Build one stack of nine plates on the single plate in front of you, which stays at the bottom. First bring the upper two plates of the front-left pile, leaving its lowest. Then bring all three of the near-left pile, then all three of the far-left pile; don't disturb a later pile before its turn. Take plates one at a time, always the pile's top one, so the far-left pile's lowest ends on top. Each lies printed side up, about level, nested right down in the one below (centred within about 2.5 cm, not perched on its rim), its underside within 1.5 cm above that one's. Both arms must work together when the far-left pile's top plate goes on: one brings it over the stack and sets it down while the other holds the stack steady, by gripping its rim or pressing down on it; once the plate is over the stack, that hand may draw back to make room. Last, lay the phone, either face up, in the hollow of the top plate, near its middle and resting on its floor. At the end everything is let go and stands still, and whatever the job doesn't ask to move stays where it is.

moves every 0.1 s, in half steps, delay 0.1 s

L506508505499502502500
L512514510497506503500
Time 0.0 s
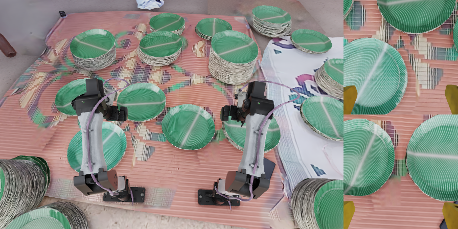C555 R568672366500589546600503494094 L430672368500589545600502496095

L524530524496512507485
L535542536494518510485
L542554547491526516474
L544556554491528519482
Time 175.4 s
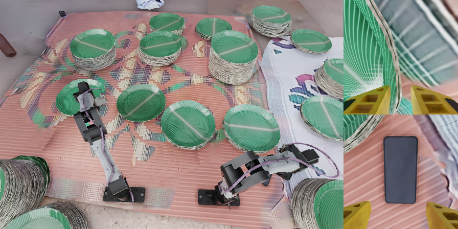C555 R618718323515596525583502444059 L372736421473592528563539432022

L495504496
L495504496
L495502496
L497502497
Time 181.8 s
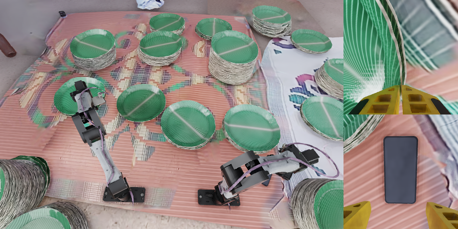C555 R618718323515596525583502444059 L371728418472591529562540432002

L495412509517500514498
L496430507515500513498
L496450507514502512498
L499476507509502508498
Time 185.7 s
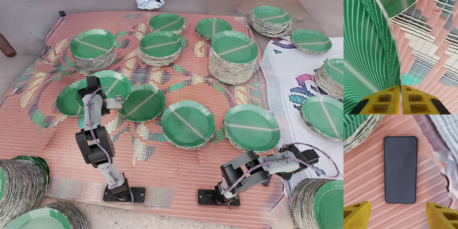C555 R618718323515596525583502444059 L408700395485593534524536410002

L583510456498538493498
L586512458495540493498
L588516460495540493498
L581518462494538492498
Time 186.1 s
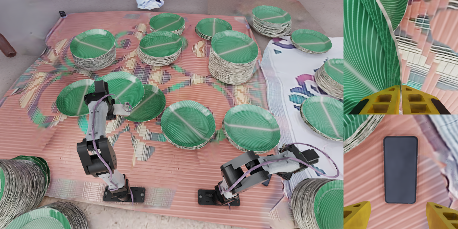C555 R618718323515596525583502444059 L420699388492592537506538408002

L585518460494538492498
L588516460492538493498
L585518460492536493498
L588518460492536493498
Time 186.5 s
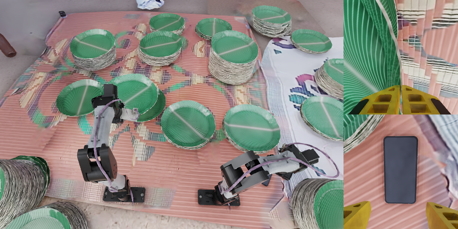C555 R618718323515596525583502444059 L434699384500592539486539409002

L588520460491536495498
L591522460490536494498
L592522461490534494498
L591522460488532495498
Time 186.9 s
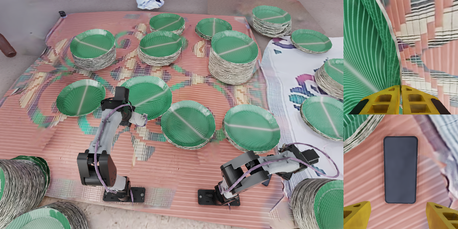C555 R618718323515596525583502444059 L448698381507592539469539413002

L594520459488532495498
L568520464488522495498
L566520464488518495499
L571520464490518496499
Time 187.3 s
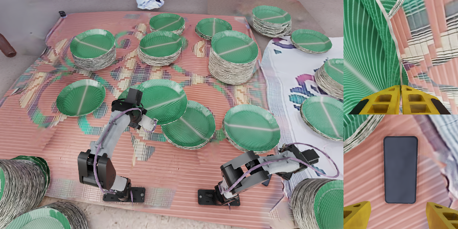C555 R618718323515596525583502444059 L459698378513592538457539419002

L585520463490522496498
L564520468489514498498
L559522472489506498498
L563524473490500499499
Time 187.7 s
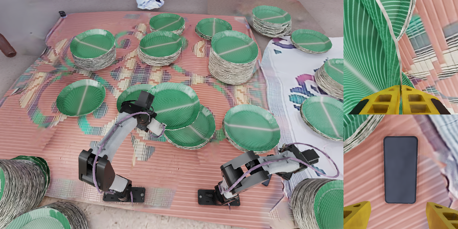C555 R618718323515596525583502444059 L472698374519592535447540425002

L579524470490500499498
L562524477490498499499
L554536483492492501499
L554546483493490502499
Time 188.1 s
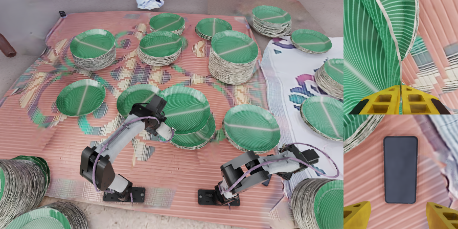C555 R618718323515596525583502444059 L483700369521592533443539427002

L564558481493490502499
L552582479490492502499
L532594485489488504499
L515590492490488505499
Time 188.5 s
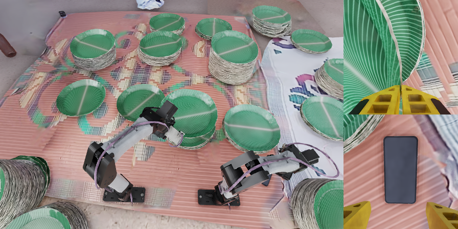C555 R618718323515596525583502444059 L493707366521592533444539427002

L508578497495490503499
L507566498496494502499
L503560497495494503499
L501552496493494502499
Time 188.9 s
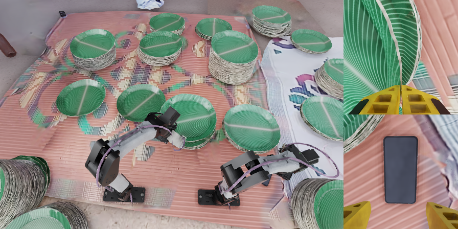C555 R618718323515596525583502444059 L495714367521592534446540426002

L500550494492496503499
L496550489492496503499
L496552489490496505499
L495552488490496505499
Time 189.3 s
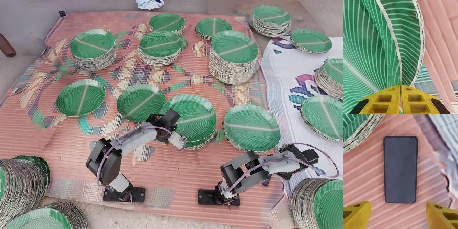C555 R618718323515596525583502444059 L495717367521591535446541426002

L495552488490498505499
L493546486490498505499
L493540486490498505499
L495534488490498505499
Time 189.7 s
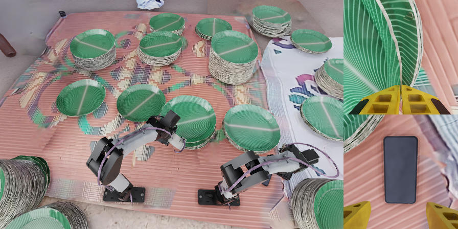C555 R618718323515596525583502444059 L495719367521591535447541426002

L493534486490498505499
L492536485489498506499
L492536485489498506499
L493530486489498506499
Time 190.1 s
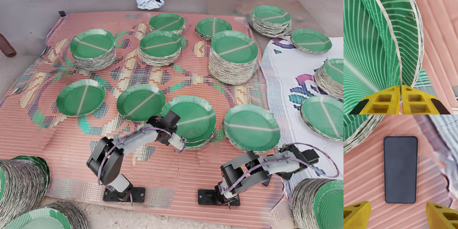C555 R618718323515596525583502444059 L495721367521591535446541426002

L495518490493498505499
L498506493
L497502495
L497502495
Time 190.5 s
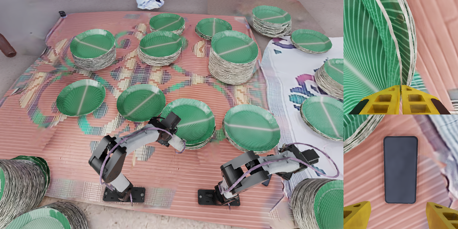C555 R618718323515596525583502444059 L495723366519593532446538424002

L495502496
L497502497
hold
hold
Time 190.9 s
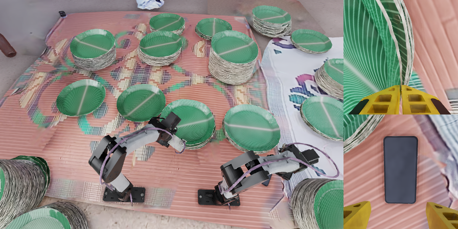C555 R618718323515596525583502444059 L495724366518593532446536424002

hold
hold
L500500500500500500527
L500500500500500500527
L500498500500500500518
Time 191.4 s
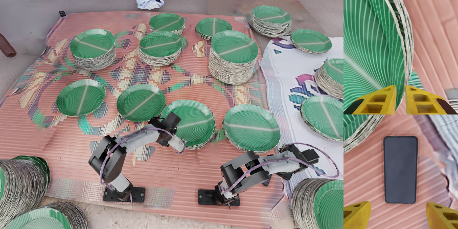C555 R618718323515596525583502444059 L495724366518593532446536424018

hold
L495484496
L494470492
L492440488501496498500
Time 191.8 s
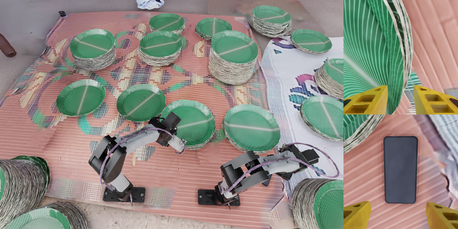C555 R618718323515596525583502444059 L494724365518594531446535424028

L495410490503492497500
L475400510505484494500
L448414524505478494500
L429442523501476498500
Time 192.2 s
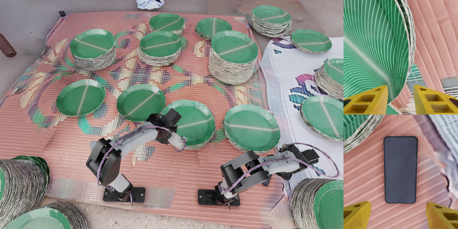C555 R618718323515596525583502444059 L493714365518593532449536422028

L417462529500474500500
L421468533501476498500
L419468538505476497500
L445470529505484497500
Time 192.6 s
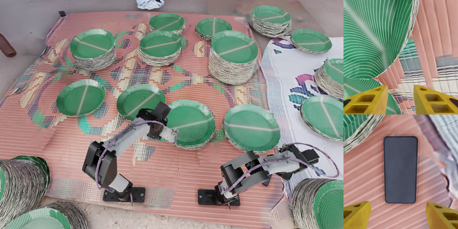C555 R618718323515596525583502444059 L478711371510594533464534413028

L447472531507486495500
L441474534507484495500
L426474542507478495500
L446474532507486495500
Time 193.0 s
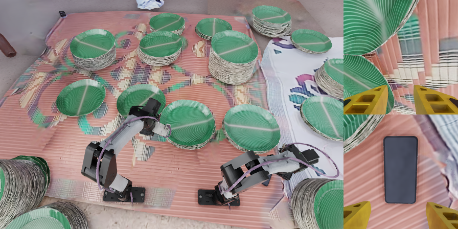C555 R618718323515596525583502444059 L467711375506594534475534409028

L450474533507486495500
L446476538507484495500
L431476546507478495500
L447482536505484497500
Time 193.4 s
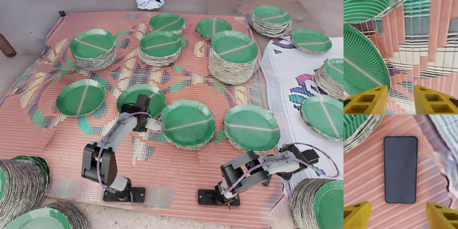C555 R618718323515596525583502444059 L457709380502593536486536408028

L449486538505486497500
L443486541505484497500
L429484552507476495500
L446484544508482497500
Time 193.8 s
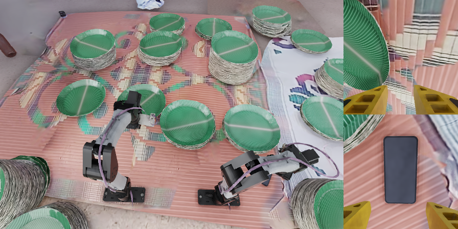C555 R618718323515596525583502444059 L449710383499594535496535406028

L449484543508484497500
L442484545508480497500
L426482555508474497500
L442484542507480498500
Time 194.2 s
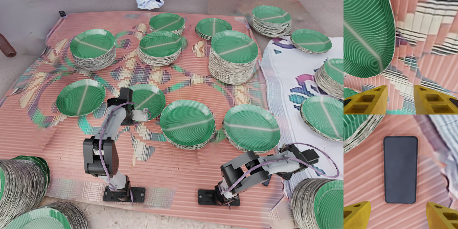C555 R618718323515596525583502444059 L439710389495594535507535407028

L445484542507480498500
L439484543508478499500
L421484551508470499500
L435486539507476498500
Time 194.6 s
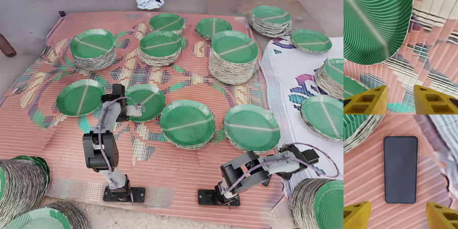C555 R618718323515596525583502444059 L430710394491593535518536408028

L435486539507476501500
L431484540507476501500
L416484549507470501500
L430488535504476501500
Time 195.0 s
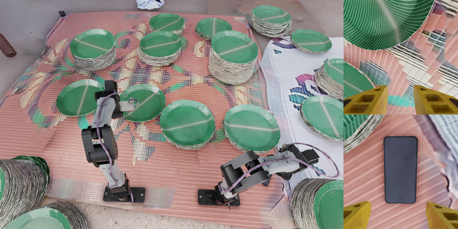C555 R618718323515596525583502444059 L418709401486593535531538413028

L433490532503476500500
L431490530503476500500
L416490541503472500500
L431492528503476500500
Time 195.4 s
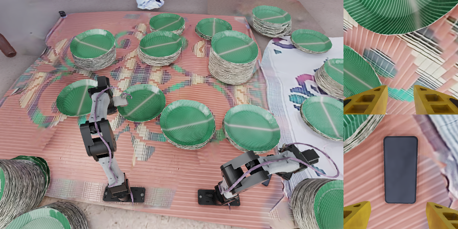C555 R618718323515596525583502444059 L407709407483592534541538417028

L432496526502478501500
L431498525502478501500
L416496539502474501500
L428498525502478501500
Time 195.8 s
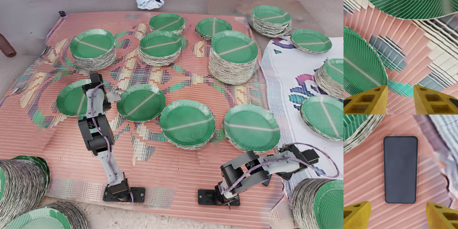C555 R618718323515596525583502444059 L399709411479592533548539421028

L431510522500478500500
L435520520500480500500
L426526531502478501500
L438522520502482501500
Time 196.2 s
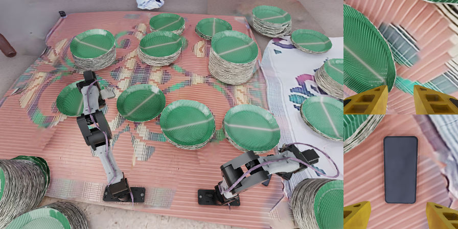C555 R618718323515596525583502444059 L388712417476592531557539428028

L449526514502486501500
L461526511502492501500
L462526517503494503500
L460528518506494502500
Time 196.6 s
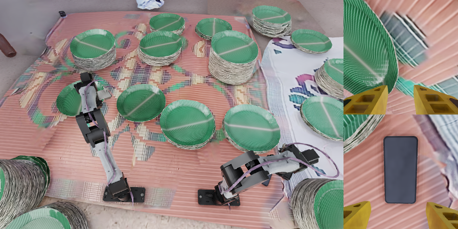C555 R618718323515596525583502444059 L383719417475593527561537429028

L463518518506494502500
L469512518507496504500
L476510516507498504500
L477510514507498504500
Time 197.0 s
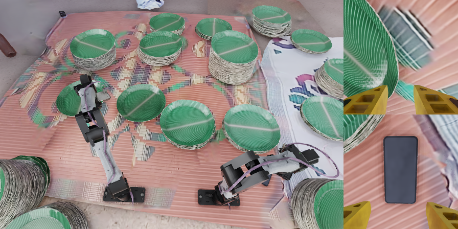C555 R618718323515596525583502444059 L380722419475593527562537431028

L478516510
L479522506
L480526504
L480522504
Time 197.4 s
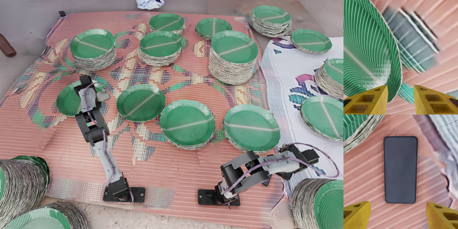C555 R618718323515596525583502444059 L380723420474592529561539431028

L483516504
L485512503
L485510503
L484510500
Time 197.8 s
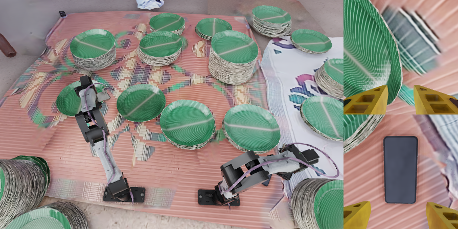C555 R618718323515596525583502444059 L379724420474592529561539432028

L484510500
L487510499
L492508501
L499504502
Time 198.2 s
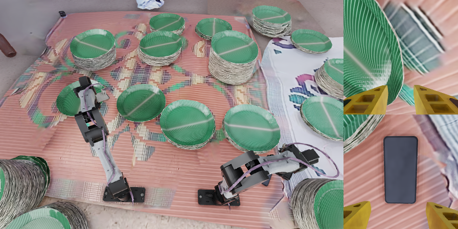C555 R618718323515596525583502444059 L377726420473592529562540433028

hold
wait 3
L496512502
L492526503
L488538505
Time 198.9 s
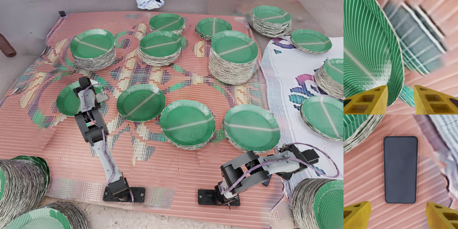C555 R618718323515596525583502444059 L377726420473592529562540432028

L486544507498502499500
L486538507
L489526509
L492518509
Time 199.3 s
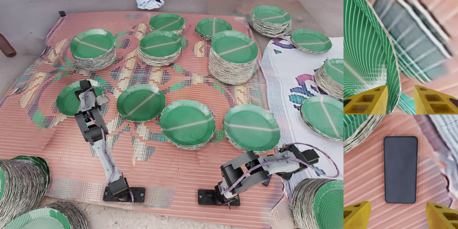C555 R618718323515596525583502444059 L375733421473592528561539431028

L492516509
L492516509
L495514506
L496510507
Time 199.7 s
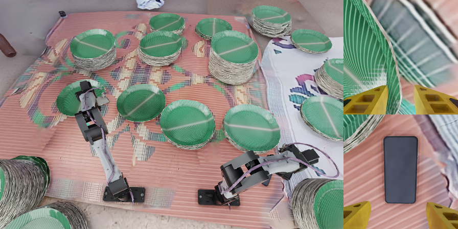C555 R618718323515596525583502444059 L374736421473592528561539431028

L496506507
L496506507
L496506507
L496502507
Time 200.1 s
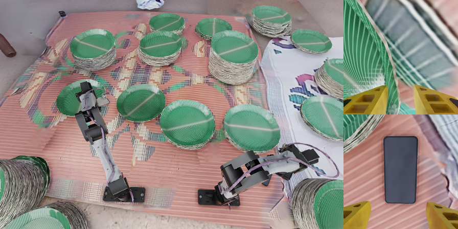C555 R618718323515596525583502444059 L374738422473592528561539431028

L496498507
L498496506
L498496506
L498496506
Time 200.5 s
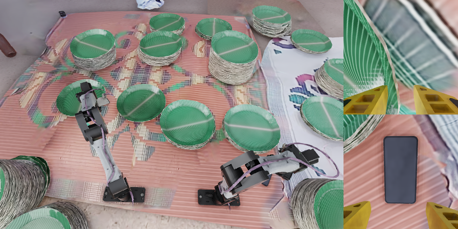C555 R618718323515596525583502444059 L374738422473592528561539431028

L498496506
L499494504
L500494503
L499496502
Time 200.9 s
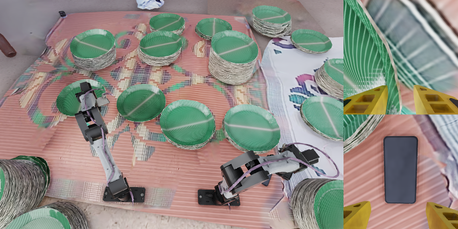C555 R618718323515596525583502444059 L374738422474592529561539431028

L499496502
L500496500
hold
hold
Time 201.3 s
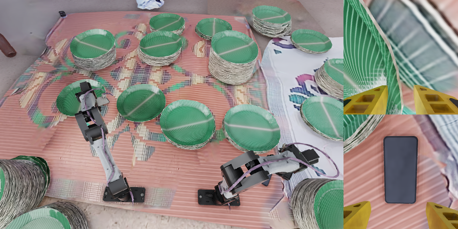C555 R618718323515596525583502444059 L374738423474592529561539431028

hold
L500498500500502500472
L500498500500502500472
L500498500500502500491
hold
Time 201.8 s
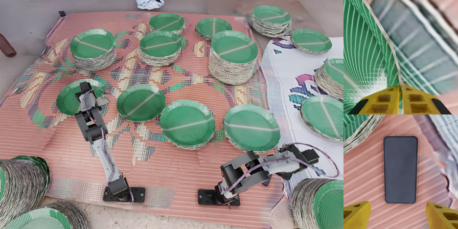C555 R618718323515596525583502444059 L374738423474592530561539431003

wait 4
L500488497
L500476497
L501456496503500503498
L501438498506500505498
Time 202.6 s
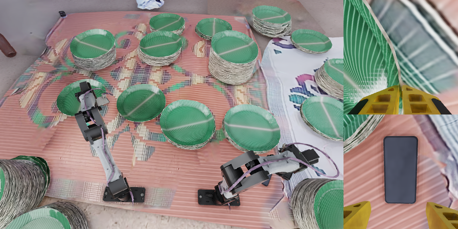C555 R618718323515596525583502444059 L374737422474592529561538430003

L500416500517500514498
L500390503527500524498
L498380506535498530498
L493384515541498535498
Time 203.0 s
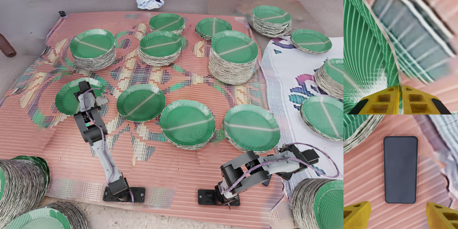C555 R618718323515596525583502444059 L374729419471590533559544433003

L489404522539498534498
L493426523535500530498
L493442523527500524498
L494450522520498517498
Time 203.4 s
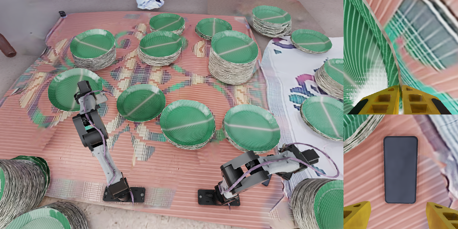C555 R618718323515596525583502444059 L374722420462581544553558439003

L496452520517498514498
L498454517514498512498
L500456516512500510498
L499458513511500509498
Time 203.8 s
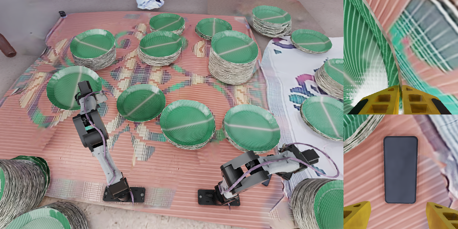C555 R618718323515596525583502444059 L373721421460579546552561440003

L499462510511500509498
L499472507508498507498
L499486502
L498504499
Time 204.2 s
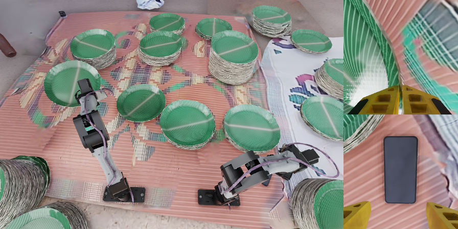C555 R618718323515596525583502444059 L373715423456575550549566444003

L501512496
L501512496
L500510497
L501508498
